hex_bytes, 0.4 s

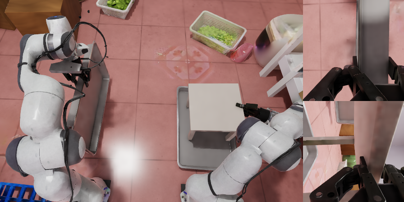R 520 969 458, -91 5 40, -6 -100 -1, 23. L -338 844 511, 7 95 -32, -99 9 5, 51. Camera 1259, 2 89 45, 100 -3 0

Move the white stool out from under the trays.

8048C87FC7FD7FE814FF8800800800800800800E24
